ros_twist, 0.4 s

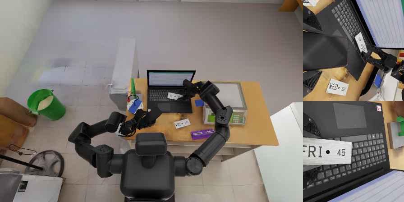R 593 -223 54, 11 58 -81, 99 -17 2, 55. L 359 1 146, 58 -58 -58, -71 -71 0, 76. Camera -115 -23 1255, 48 2 -88, 4 -100 0

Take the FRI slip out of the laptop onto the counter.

right_twist: {linear: {x: -0.238, y: -0.016, z: 0.022}, angular: {x: 0.01, y: 0.11, z: 0.31}}
right_gripper: {position: 0.044}
left_twist: {linear: {x: 0.000, y: 0.000, z: 0.000}, angular: {x: 0.00, y: 0.00, z: 0.00}}
left_gripper: {position: 0.065}
